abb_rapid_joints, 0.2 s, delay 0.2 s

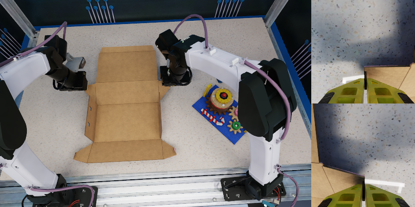R joints 30 122 97 -54 -1 29, 384 -65 51, 15 12 -98, 5 -99 -11, 2. L joints 4 111 78 -48 9 3, 391 280 43, 16 -16 -97, -7 -99 15, 2. Camera -1 6 696, 42 -1 -91, -5 -100 -1
T_ROB_R: MoveAbsJ [29.5,121.8,96.9,-53.8,-1.4,29.5], vmax, fine, tool0;
T_ROB_R: g_MoveTo 2.4;
T_ROB_L: MoveAbsJ [3.6,111.0,78.0,-47.6,9.2,2.7], vmax, fine, tool0;
T_ROB_L: g_MoveTo 2.3;

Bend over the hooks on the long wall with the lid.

T_ROB_R: MoveAbsJ [36.2,134.0,117.4,-75.2,16.6,42.5], vmax, fine, tool0;
T_ROB_R: g_MoveTo 0.0;
T_ROB_L: MoveAbsJ [-5.3,110.2,79.8,-51.6,-13.0,-12.8], vmax, fine, tool0;
T_ROB_L: g_MoveTo 0.0;
